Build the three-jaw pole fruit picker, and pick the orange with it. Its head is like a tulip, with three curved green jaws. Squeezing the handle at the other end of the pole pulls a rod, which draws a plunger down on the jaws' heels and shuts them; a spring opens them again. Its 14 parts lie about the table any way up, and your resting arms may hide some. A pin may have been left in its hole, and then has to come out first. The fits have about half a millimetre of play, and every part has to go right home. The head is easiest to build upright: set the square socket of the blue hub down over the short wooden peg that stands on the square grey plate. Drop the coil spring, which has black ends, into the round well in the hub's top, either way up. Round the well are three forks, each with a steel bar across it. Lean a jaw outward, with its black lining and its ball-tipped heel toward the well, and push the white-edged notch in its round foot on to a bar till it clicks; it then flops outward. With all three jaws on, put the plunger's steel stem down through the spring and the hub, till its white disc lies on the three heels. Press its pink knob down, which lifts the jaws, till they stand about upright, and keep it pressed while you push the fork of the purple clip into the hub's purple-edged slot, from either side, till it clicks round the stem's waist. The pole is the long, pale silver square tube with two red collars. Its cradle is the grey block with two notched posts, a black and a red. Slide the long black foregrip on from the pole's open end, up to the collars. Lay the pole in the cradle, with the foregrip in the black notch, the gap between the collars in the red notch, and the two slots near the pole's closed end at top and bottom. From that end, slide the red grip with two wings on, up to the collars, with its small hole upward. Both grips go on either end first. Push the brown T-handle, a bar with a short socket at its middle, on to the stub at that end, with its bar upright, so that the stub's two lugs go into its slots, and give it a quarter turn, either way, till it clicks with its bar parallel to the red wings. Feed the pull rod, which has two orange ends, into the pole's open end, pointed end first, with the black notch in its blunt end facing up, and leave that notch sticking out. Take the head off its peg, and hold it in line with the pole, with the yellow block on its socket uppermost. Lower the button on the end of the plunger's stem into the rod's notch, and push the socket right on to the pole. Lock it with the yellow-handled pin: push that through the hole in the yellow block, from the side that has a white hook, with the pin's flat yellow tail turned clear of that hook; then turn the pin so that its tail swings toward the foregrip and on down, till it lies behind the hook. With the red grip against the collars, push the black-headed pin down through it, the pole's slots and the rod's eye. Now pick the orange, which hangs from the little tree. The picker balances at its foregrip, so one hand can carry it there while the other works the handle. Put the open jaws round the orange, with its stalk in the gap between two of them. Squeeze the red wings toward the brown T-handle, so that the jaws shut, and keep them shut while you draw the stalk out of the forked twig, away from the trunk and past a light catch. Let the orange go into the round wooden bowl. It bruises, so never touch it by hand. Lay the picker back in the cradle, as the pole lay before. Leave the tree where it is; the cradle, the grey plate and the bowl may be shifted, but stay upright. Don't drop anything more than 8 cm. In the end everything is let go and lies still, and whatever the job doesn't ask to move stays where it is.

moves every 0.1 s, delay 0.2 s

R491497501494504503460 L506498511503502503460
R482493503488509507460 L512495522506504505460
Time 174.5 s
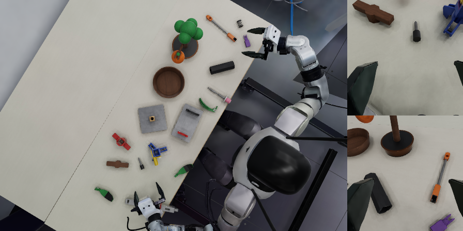C588 R567739328412545515525516596082e624727280 L476759194469557576591495542081e536729156

R473497499483509508463 L518491532509507508463
R472503495483508506482 L519489536510508509482
R477508493485505504493 L517490532508507508493
R473510488485503503500 L515492527507506507500
R467512485485502502500 L513494524506505506500
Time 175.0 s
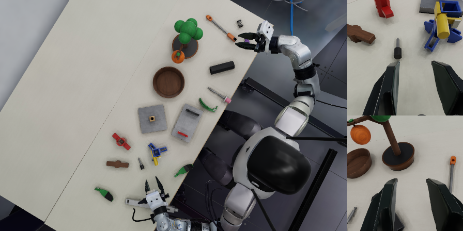C588 R558738330410539519534534588032e618730283 L483757204470547583594498535031e541733157

R464512482485501501500 L513495522506505505500
R465513478486499500500 L509497514503504503500
R465512475487498499500 L505499507
R463511473487497499500 L502500502
R473507479491497499500 L502500502
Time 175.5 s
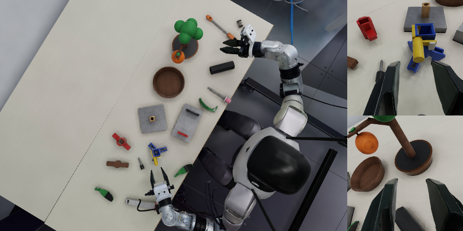C588 R545743325410540516537553577031e607737285 L487755212472538588596502529031e544736159

R475507477492495498500e488502502 L502500502
R472507474492495497500e488501502 L502500502
R464505469491493499500 L501501501
R471501475493494500500
R474503474494494499500
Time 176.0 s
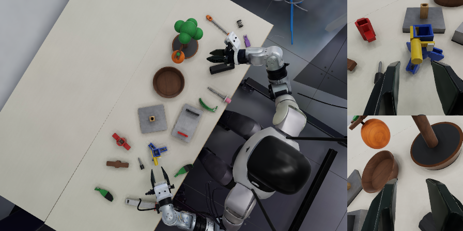C588 R533747316411544508537562570031e598740285 L488754212473538588596503529031e544736159

R472503470494493498500e486501500
R467502464494491498500e484500501
R475501472495493498500
R475499470496492499500
R474500466496491498500
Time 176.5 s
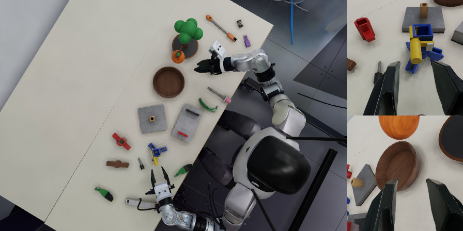C588 R521749306412548498535566566031e591741285 L488755212473538588596503528031e544736159

R470499461496490498500
R478499470497492498500
R480498469498491498500e485498500
R478498464498490497500e482497499
R474497457498488497500
